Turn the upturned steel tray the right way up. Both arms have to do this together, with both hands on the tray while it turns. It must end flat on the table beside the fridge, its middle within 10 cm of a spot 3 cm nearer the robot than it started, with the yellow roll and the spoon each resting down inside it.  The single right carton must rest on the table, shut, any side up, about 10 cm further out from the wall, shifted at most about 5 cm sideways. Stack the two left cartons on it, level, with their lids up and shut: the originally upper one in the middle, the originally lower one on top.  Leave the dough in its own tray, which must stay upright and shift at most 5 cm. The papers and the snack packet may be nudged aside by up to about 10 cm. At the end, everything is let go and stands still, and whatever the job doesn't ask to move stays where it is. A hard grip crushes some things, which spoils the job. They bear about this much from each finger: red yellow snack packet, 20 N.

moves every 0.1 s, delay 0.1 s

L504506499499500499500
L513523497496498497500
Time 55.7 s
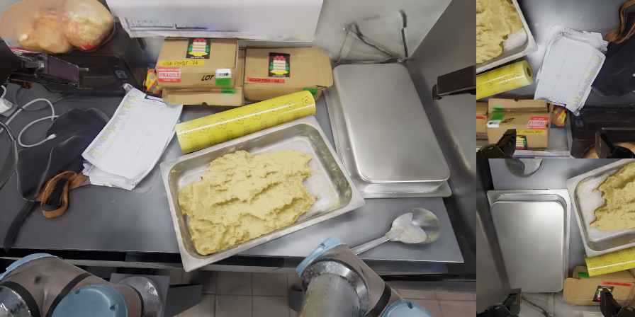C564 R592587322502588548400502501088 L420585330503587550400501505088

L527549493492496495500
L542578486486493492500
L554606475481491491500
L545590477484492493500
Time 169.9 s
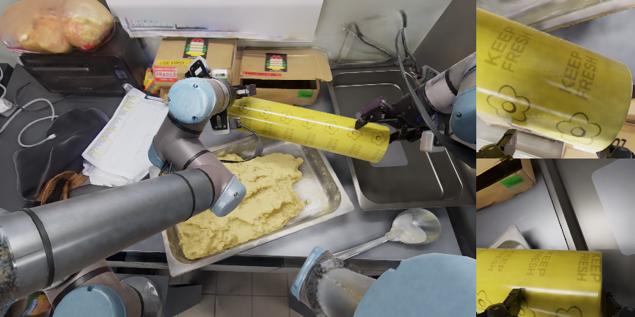C564 R583644336469594510589533470088 L495643374521571568403523506087

R505498485501506501500 L526498500500507499500
R506498484501506501500 L527498501500508499500
R506497484500507501500 L528498501500508499500
R505498486500506501500 L525498500500507499500
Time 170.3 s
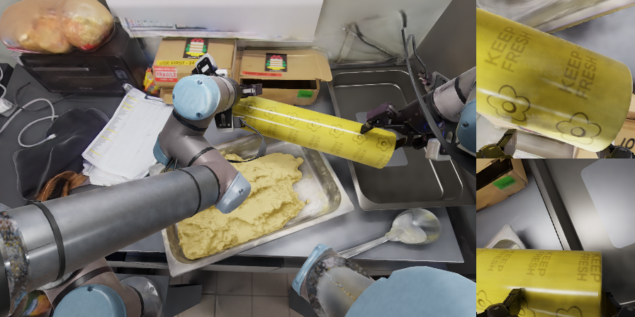C564 R586644332469594512588533465088 L500643375525571566403523511087

R505498486500506501500 L527497501500507499500
R506498485501506501500 L528497501500508499500
R505498487501506501500 L526497500500507499500
R505498487501506501500 L527497500500507499500
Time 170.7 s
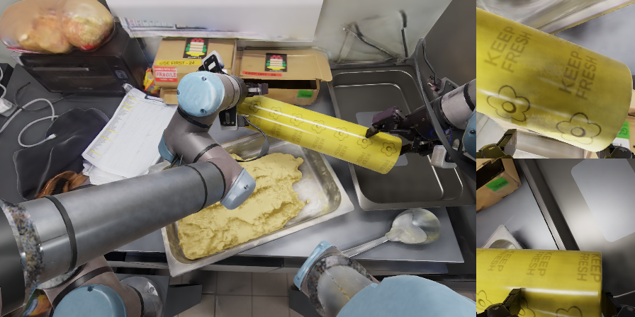C564 R588643328470594514586533461088 L504642376528570565404523516087

R505498488501506501500 L527497501500507499500
R504498489501505501500 L526498501499507499500
R504498489501505501500 L525498501499507499500
R503498490501505501500 L524498500499507499500
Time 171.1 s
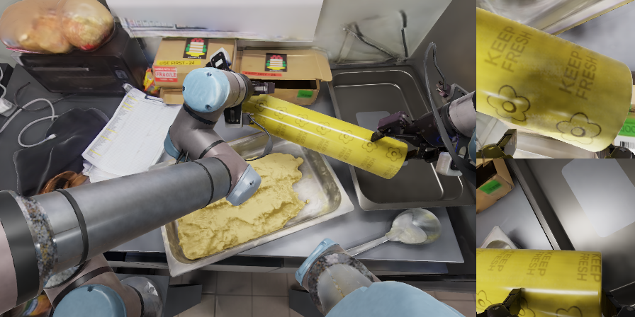C564 R590643325471594515584533457088 L509642377531570564405523521087

R502498491500505501500 L523499500499506499500
R502498492500504501500 L521499500500506499500
R502498493500504501500 L521499500500505499500
R501499494501504501500 L520499499500505499500
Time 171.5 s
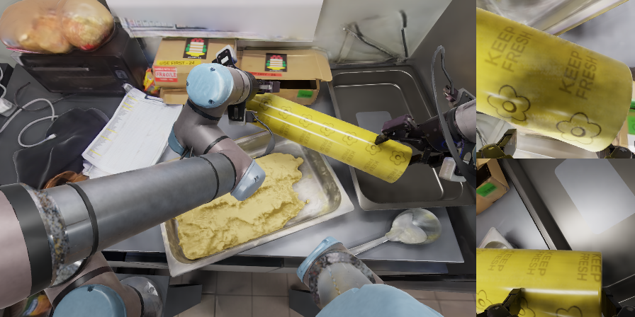C564 R592643322471594516582533453088 L513642377534571562406524525087

R501499494501503501500 L519498499500505499500
R501499495501503501500 L518498499500504499500
R500499496 L517498498500504499500
R500499497501502501500 L516498498500504499500
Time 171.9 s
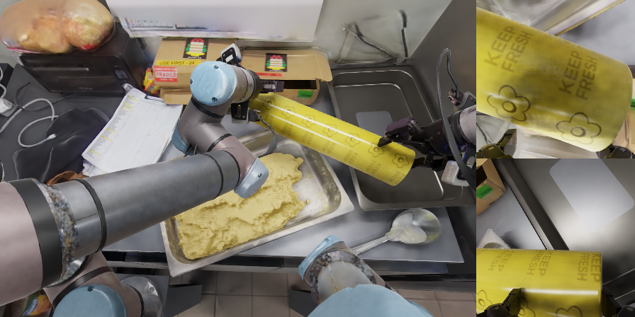C564 R593643321472594517581533451088 L516642378536570561407524527087

R499499498 L514499498500503499500
R498499498501502501500 L513499498499503499500
R498499498 L513499498499503499500
R498499499 L513499498499503499500
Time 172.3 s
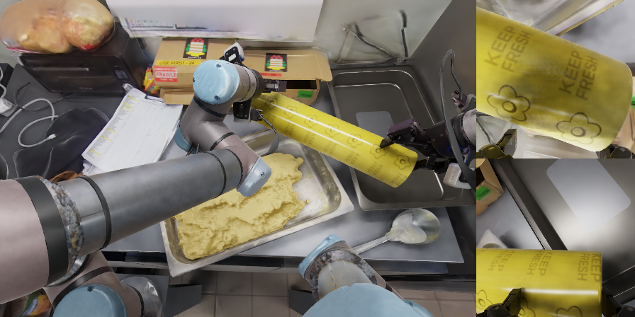C564 R594643320472594518580533450088 L517642378537570561407524529087

R498499499 L512499498499503500500
R497499499501502501500 L511499498
R497499500 L511499498
R497499500 L511499498500502499500
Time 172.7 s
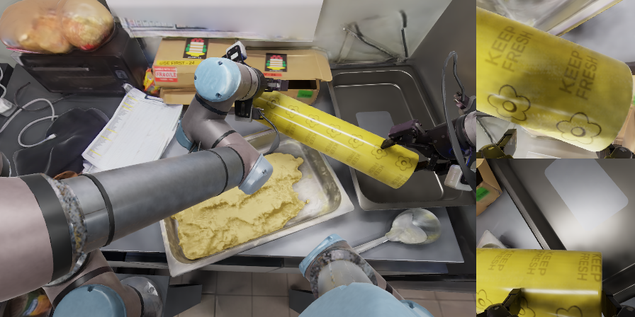C564 R594643319472594518579533449088 L519641379538571560408524530087

R498499500 L511500497
R498499500 L511500497500503499500
R498499500500501501500 L512499497500503499500
R498499499 L512499497500503499500
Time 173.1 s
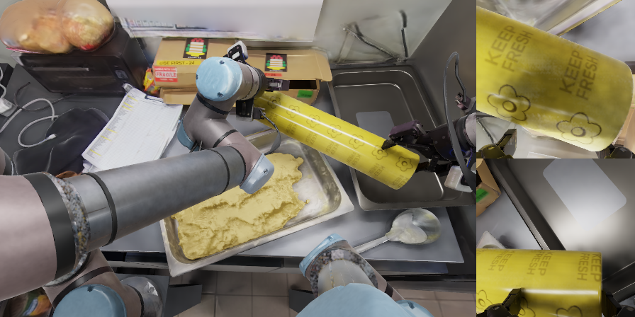C564 R594643318472594519578533448088 L520642379538571560408524531087

R498499499 L512499497500503499500
R498498499501501501500 L512499497500503499500
R497498500 L511499497
R497498501 L510498497
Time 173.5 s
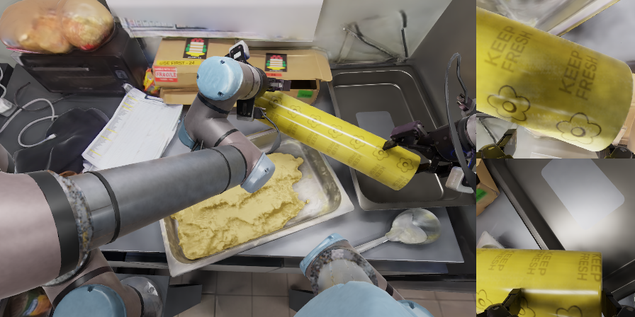C564 R595643318472594519578533447088 L521642379539570559408524532087

R496499501 L508499497
R496499502 L508499497
R496499502 L507499497
R496499502 L507499497
R496499502 L507499497
R496499502 L507499497
R496499502 L507500497
R496499502 L507500497
R496499502 L507500497
R496499502 L507500496
R496499502 L506500496
R496499502 L506500496
R498499499500502501500 L512499498499503499500
R501498496500504501500 L518499499499505499500
R503498494500505501500 L524499501499506499500
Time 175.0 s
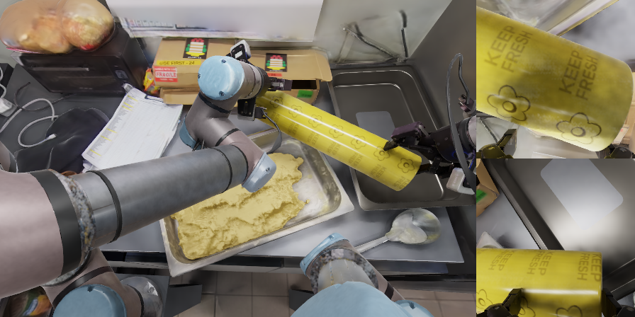C564 R595642317473594519578533446088 L522641379539570559409524533087

R504498492501506501500 L528499502499507500500
R504499493501506501500 L527499501499507500500
R504499492501506501500 L528498501500507500500
R505499493501506501500 L529499501500507500500
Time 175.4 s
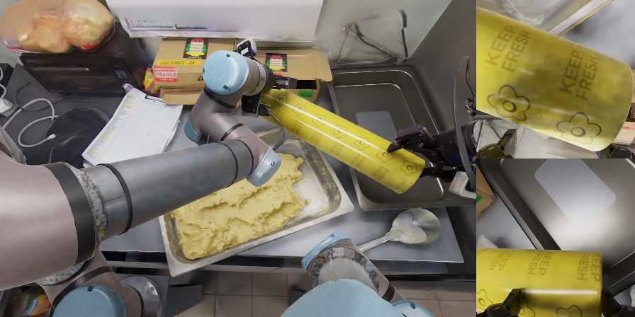C564 R597642315473594520575533443088 L526641381542571557410524537087

R504498494501506501500 L527499501500507499500
R504498494501506501500 L528499502500507499500
R504498494501506501500 L528499502499508499500
R503498495501506501500 L527499501499507499500
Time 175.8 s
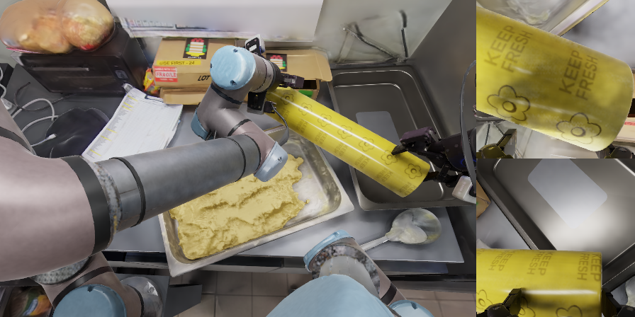C564 R599642314474594521572533440088 L531641382544570556412523541087

R503499495501506501500 L527499502499507500500
R503499496501506501500 L528499502499507500500
R503499496501505500500 L526499501499507500500
R503499496501505500500 L527499501500507499500
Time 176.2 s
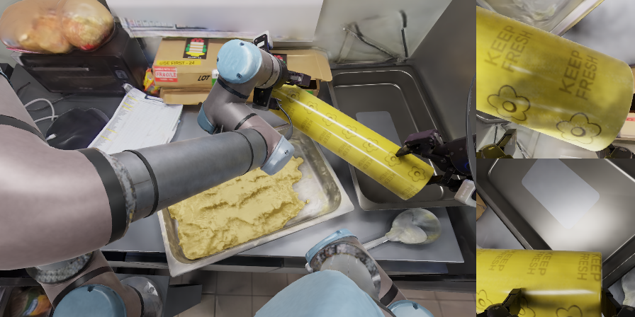C564 R600642312475594523569533436088 L536641383547571553414523545087

R504498496501505500500 L528499501500507499500
R503499497501505501500 L527500501500507499500
R504499497501505501500 L528499501499507499500
R504499497501506501500 L528499501499507500500
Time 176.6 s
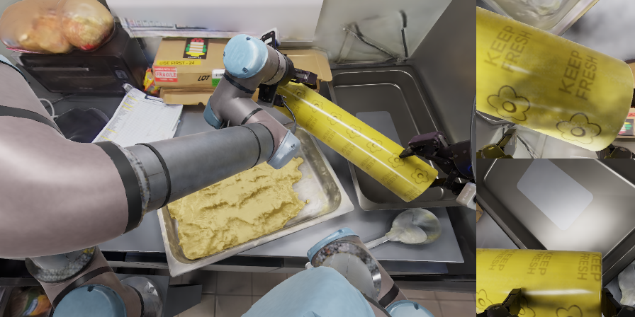C564 R602642310477594524566533433088 L541641385550570551416523550087

R503499498501505501500 L526499501499506500500
R503498498501506501500 L527499501499507500500
R503498498501506501500 L528500502500507499500
R503498498501505501500 L527500501500507499500
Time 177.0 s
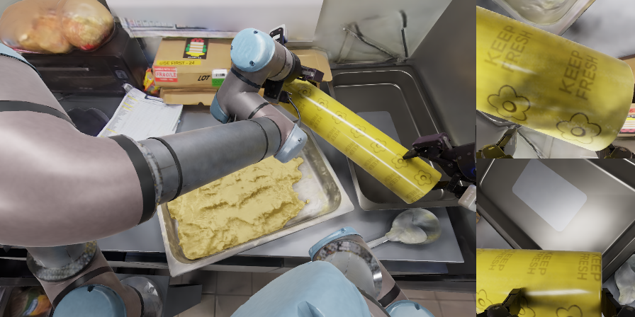C564 R603642309478594525563533430088 L546640386552571548419523553087

R503499499501505500500 L527500501500507499500
R503499499501505500500 L528500501499507499500
R502499499501505500500 L526500501499506500500
R503499499501506500500 L527500501499507500500
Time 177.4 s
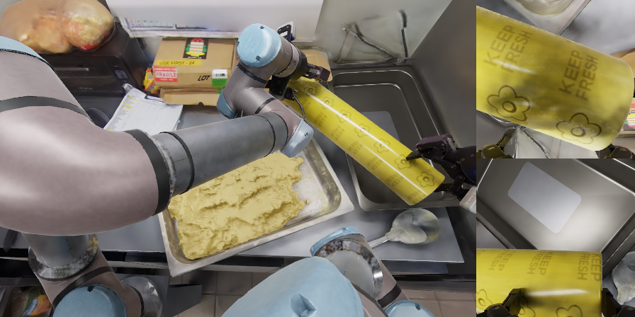C564 R605641308479594526560533427088 L551640388554570546421523557087

R503499499501506501500 L528500501499507500500
R503499500501505501500 L526500500499506500500
R503499500501505501500 L527500501499507499500
R503499500501506500500 L528500501499507499500
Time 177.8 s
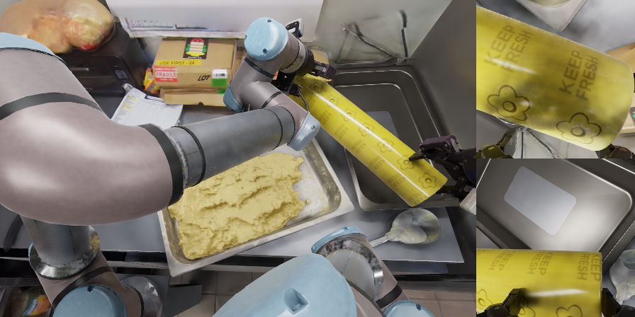C564 R606641307480594527556533424088 L556640390556571543424523560087

R502499500501505500500 L526501501500507499500
R502500501501506500500 L527501501500507499500
R502500501501506500500 L527501501499507500500
R502500501501505500500 L526501501499507500500
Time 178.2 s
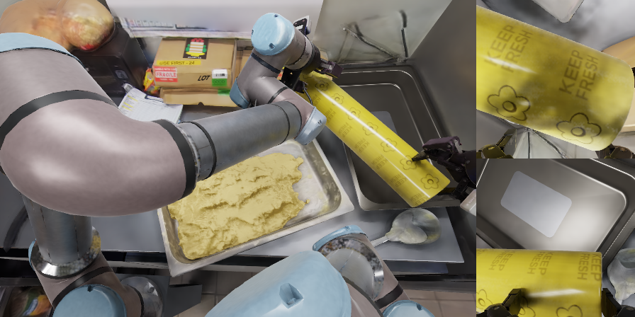C564 R607642307481594528553533422088 L561640391558570541427524564087

R502500501501505500500 L526501501499507500500
R502500501501506501500 L527501501499507500500
R502500502501505501500 L525501500499507499500
R502500502501506501500 L526502501499507499500
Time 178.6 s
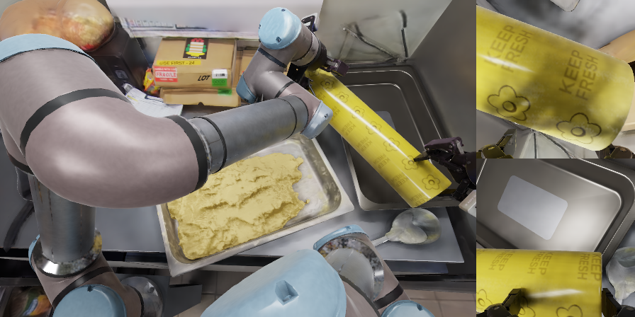C564 R608642306483594528549533419088 L566640393560571538430523567087

R502500503501506500500 L527502501499507499500
R501500503501505500500 L525502501499507499500
R501500503501506500500 L526502501500507500500
R501500503501506500500 L527502501499507500500
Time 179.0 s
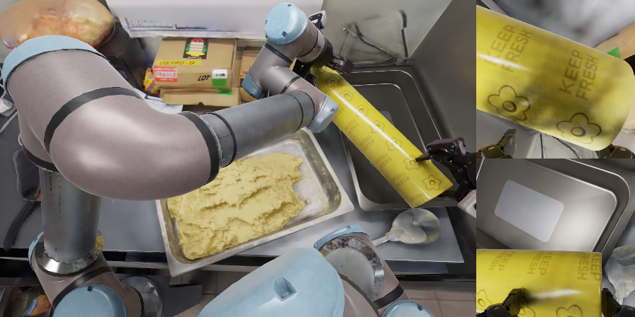C564 R609642306484594529545533417088 L571641395562571535433524570087

R501500503501505500500 L525502500499507500500
R501501503501506500500 L526502501499507500500
R501501504501506500500 L526503501499507500500
R500501504501505500500 L525503500499507499500
